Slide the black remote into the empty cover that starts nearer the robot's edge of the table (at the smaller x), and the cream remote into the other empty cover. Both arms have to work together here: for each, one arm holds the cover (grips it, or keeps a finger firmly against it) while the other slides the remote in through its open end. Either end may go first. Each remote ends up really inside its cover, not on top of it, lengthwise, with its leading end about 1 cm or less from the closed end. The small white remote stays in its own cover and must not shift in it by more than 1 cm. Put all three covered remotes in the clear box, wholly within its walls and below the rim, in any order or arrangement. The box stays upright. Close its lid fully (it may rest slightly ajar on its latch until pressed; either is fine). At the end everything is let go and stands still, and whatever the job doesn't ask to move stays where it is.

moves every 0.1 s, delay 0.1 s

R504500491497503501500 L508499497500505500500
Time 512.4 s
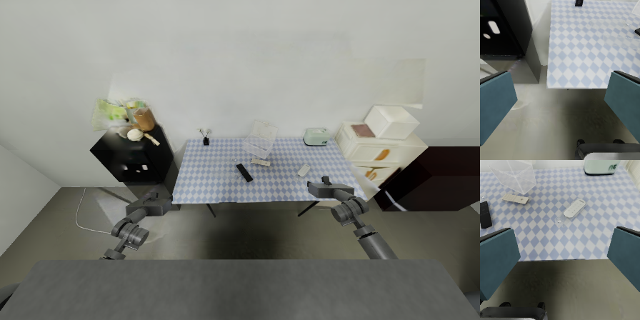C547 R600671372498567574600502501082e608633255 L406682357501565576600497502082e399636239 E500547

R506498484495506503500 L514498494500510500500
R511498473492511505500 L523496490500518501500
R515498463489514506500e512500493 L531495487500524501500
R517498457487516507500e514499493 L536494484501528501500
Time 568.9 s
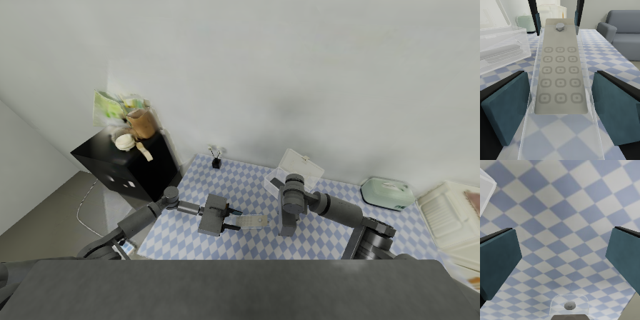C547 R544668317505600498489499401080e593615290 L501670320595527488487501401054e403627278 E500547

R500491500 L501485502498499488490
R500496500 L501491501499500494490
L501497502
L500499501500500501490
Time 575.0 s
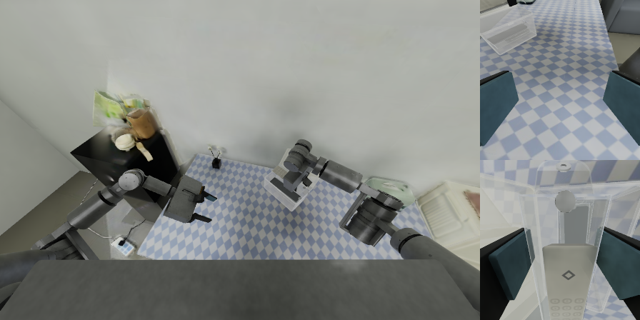C547 R569660359522596516428527436054e595600302 L474651323579560490488499401080e378619282 E500547

hold
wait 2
R500502500498500498490
R500503500496500497490
R499505501495500496490
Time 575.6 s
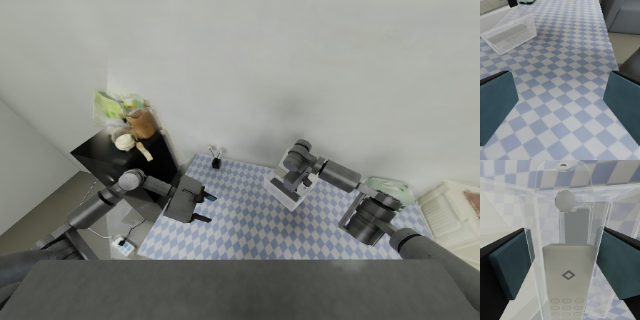C547 R569661359524596514428527436054e593599303 L474651323579560490488499401080e378619282 E500547

R499508500494500495490
R498509501496499496490
R498510502497500497490
R499510501
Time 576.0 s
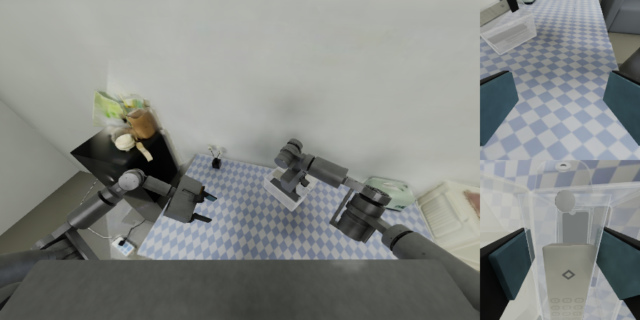C547 R569665360529595507430526434054e586596304 L474651323579560490488499401080e378619282 E500547

R497508502
R498510501501499500490
R499511501502499501490
R500513499502500502490
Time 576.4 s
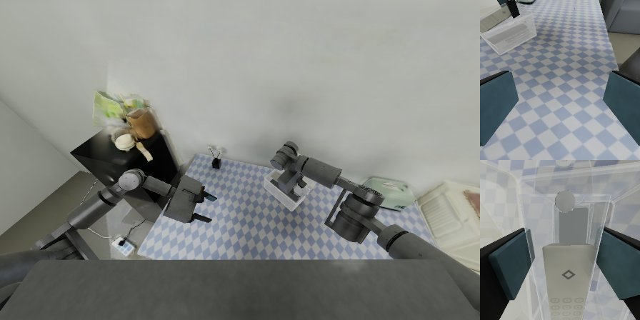C547 R567669360529595507430527434054e582596303 L474651323579560490488499401080e378619282 E500547

R501514499503500503490
R501515499504500504490
R502516498504500504490
R502515498504500504490
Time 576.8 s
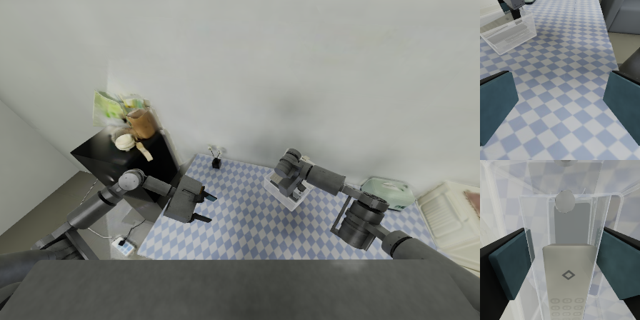C547 R568675360525596513429527435054e588602300 L474651323579560490488499401080e378619282 E500547

R502514498504500503490
R502509499502500502514
R501504499501500501509
hold
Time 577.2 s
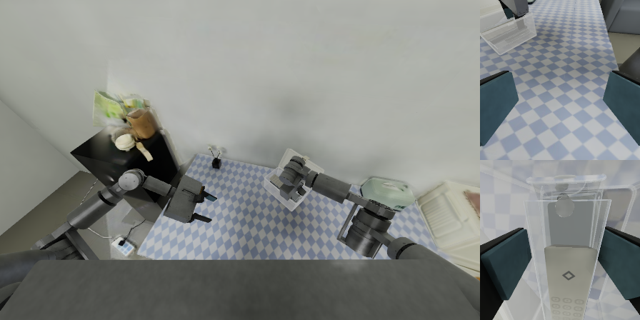C547 R568679360521596517428527436065e592606298 L474651323579560490488499401080e378619282 E500547

hold
hold
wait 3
R500492500
R500484500
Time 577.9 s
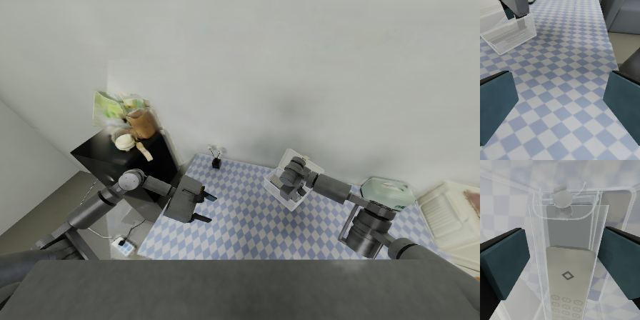C547 R568679359521596517428527436064e592605298 L474651323579560490488499401080e378619282 E500547

R501472502
R502463503
R504454506500501501500
R507449507
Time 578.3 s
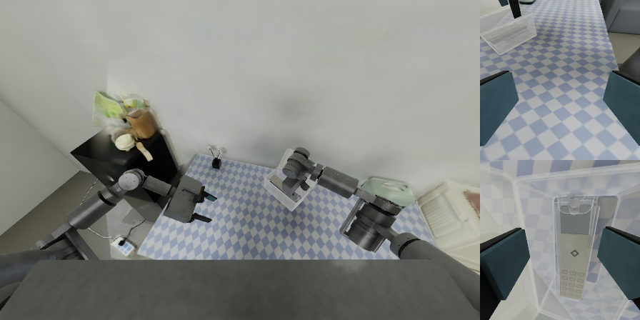C547 R569666360521596517428527436064e595602301 L474651323579560490488499401080e378619282 E500547

R511449511500500502507e503483511
R514450513500500502507e501483510
R518462516501500500505
R522472521503500497500
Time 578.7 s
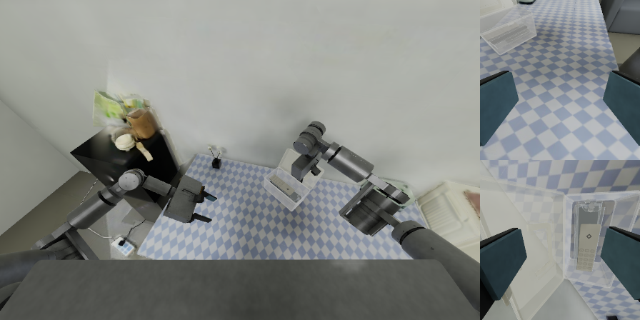C547 R575645365520597517427526437071e597595306 L474651323579560490488499401080e378619282 E500547

R523489520504501496500
R522502519504500496500
R517512513502500497500e498508497
R512518509e495511495
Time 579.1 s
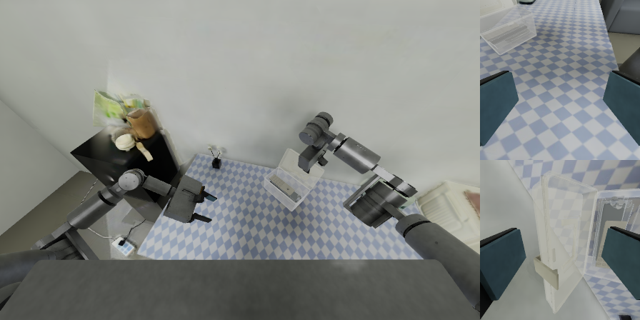C547 R584641373525594521429533438072e599591307 L474651323579560490488499401080e378619282 E500547

R505521505
R506519504
R504514502
R503511501
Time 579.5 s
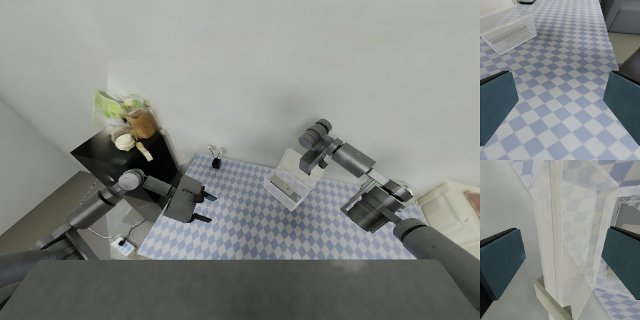C547 R587649375525594521428533438072e598594306 L474651323579560490488499401080e378619282 E500547

R502506501
hold
hold
hold
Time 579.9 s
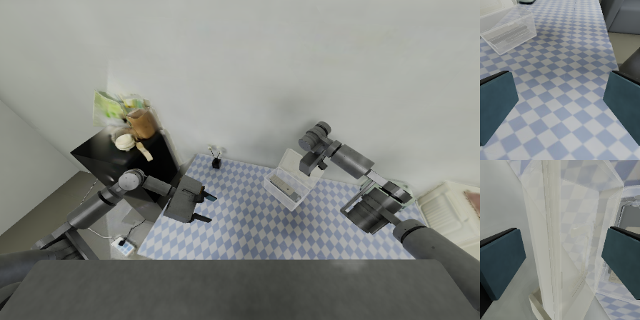C547 R587651376525595521428533438072e598595305 L474651323579560490488499401080e378619282 E500547

R497500498
R495500496501499499500
R492498493501499499493
R490497491501499499493
R488493490501500499487
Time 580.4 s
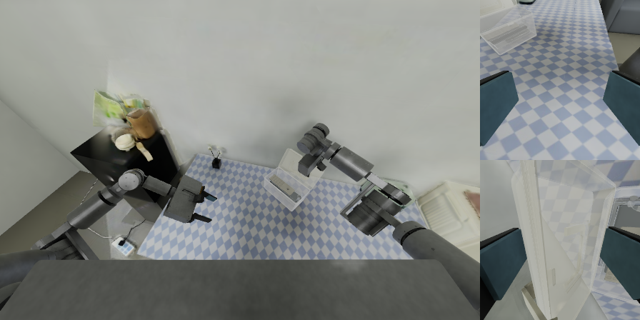C547 R585650374526594523429534438068e598596305 L474651323579560490488499401080e378619282 E500547

R487491489501500499489
R485491488502499498483e489510495
R484492486503500497487e486512493
R480497484504500495493
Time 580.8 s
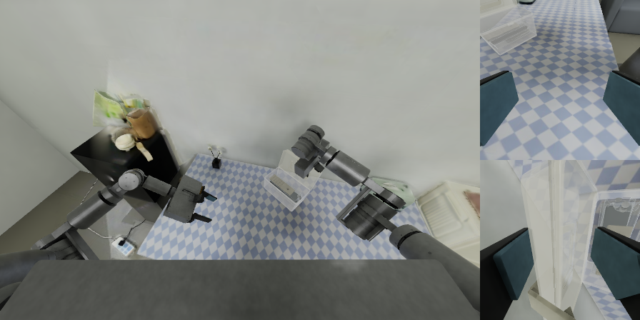C547 R580646369529592525431539439049e595599303 L474651323579560490488499401080e378619282 E500547

R481499484506499494500
R480503483506499493500
R481507483506500492500
R481511484507500492500
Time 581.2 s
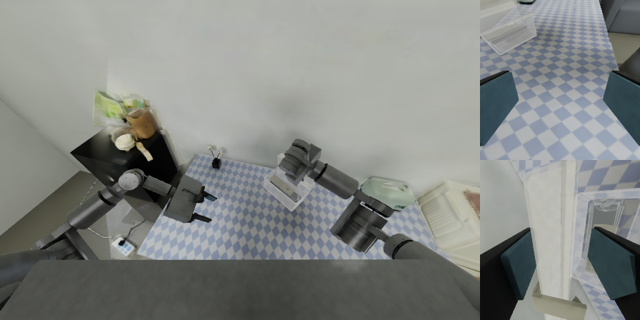C547 R571647361539585534436552444045e588605298 L474651323579560490488499401080e378619282 E500547

R483514485507499493500
R485517487506499493505
R487519489505500493505
R490519491504500494507
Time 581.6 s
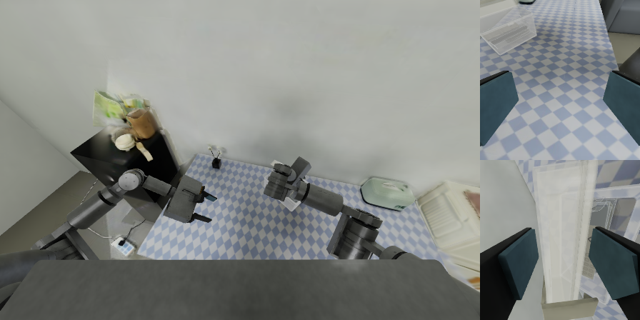C547 R565653356548577542442564449049e582610293 L474651323579560490488499401080e378619282 E500547

R493518492504500495505
R495516494503500496506
R495514495502500497500e496501498
R494510494e497499500
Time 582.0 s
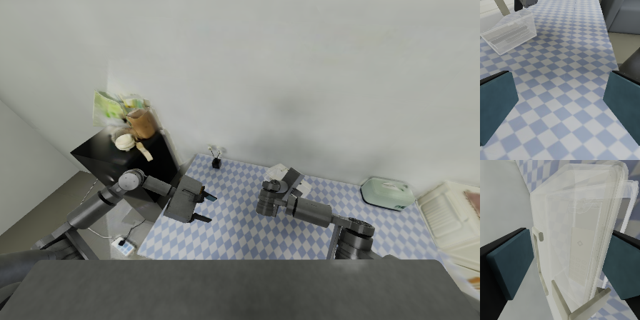C547 R562660353553572545446570452058e578613289 L474651323579560490488499401080e378619282 E500547

R494506494501500499500
R492505493
R491504493
R493502494
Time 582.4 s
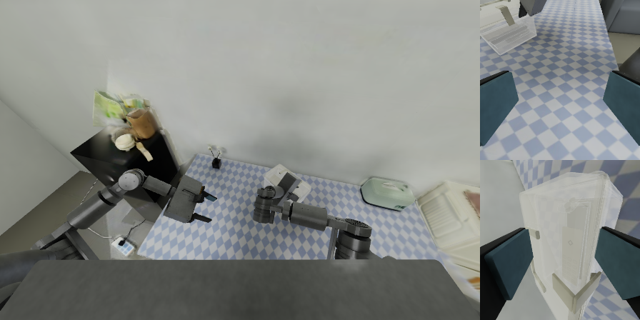C547 R559662351553571546447570453058e576613288 L474651323579560490488499401080e378619282 E500547

R495501495
R497501498e501496504
Re502496505
R501499502
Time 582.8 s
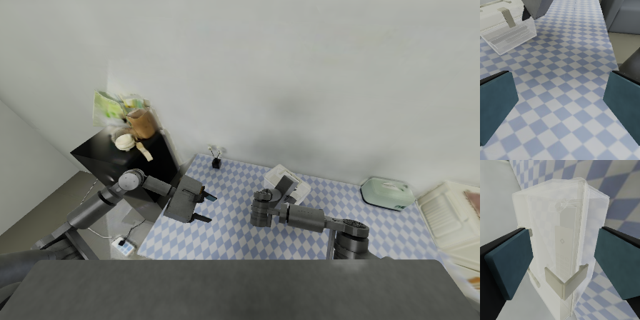C547 R557663349553571546447570453058e575612288 L474651323579560490488499401080e378619282 E500547

hold
hold
R497496496499500501500
R494493493497499503500
R493490485494499507500
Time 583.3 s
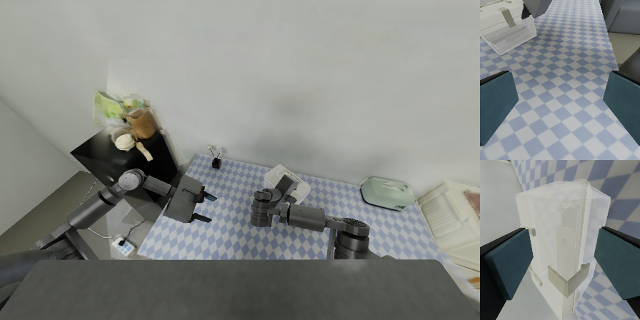C547 R556661348551573545446569451058e577612289 L474651323579560490488499401080e378619282 E500547

R495487478491500510500
R502486468488500514512
R507485460486500517512
R513487459485500517514e528511496
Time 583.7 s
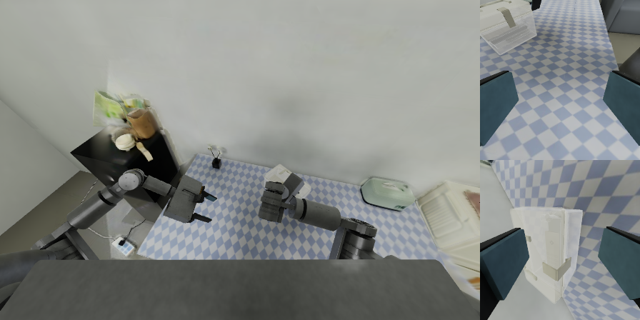C547 R555655337538586534436551442067e582614289 L474651323579560490488499401080e378619282 E500547

R515488460485500517511e526511494
R513491469489501513506
R509494477492501510500
R504497488496500505500
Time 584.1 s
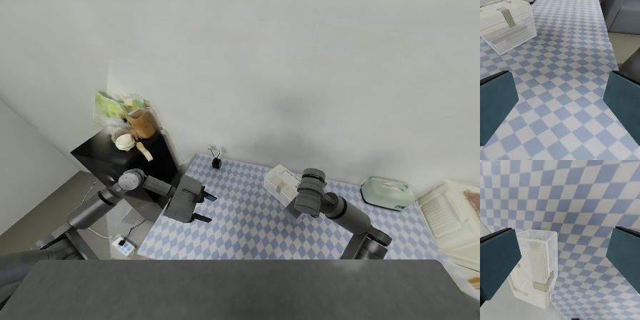C547 R561651322518597516427524436081e590618286 L474651323579560490488499401080e378619282 E500547

R501500498
hold
hold
hold
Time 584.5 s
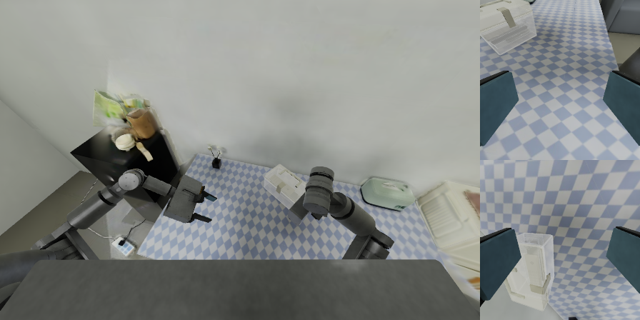C547 R562650320516598514427521435081e591619285 L474651323579560490488499401080e378619282 E500547

hold
hold
hold
hold
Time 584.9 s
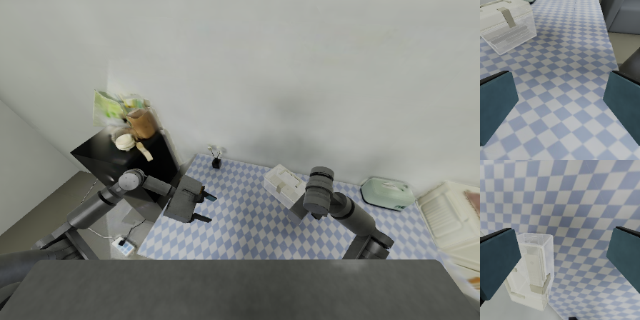C547 R562650320516598514427521435081e591619285 L474651323579560490488499401080e378619282 E500547

hold
hold
hold
hold
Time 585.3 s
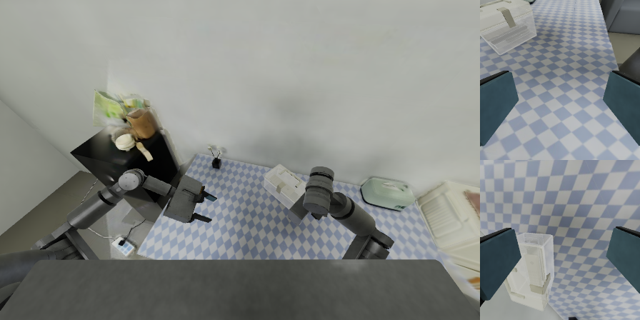C547 R562650320516598514427521435081e591619285 L474651323579560490488499401080e378619282 E500547

hold
hold
hold
hold
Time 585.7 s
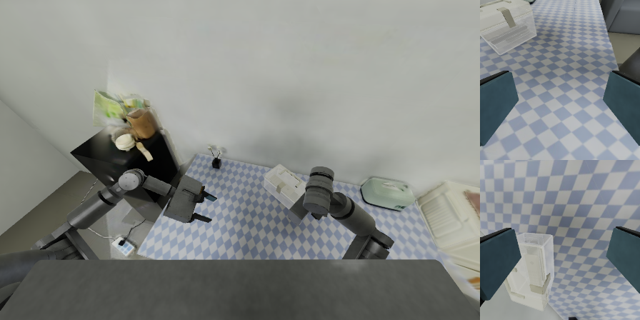C547 R562650320516598514427521435081e591619285 L474651323579560490488499401080e378619282 E500547

done
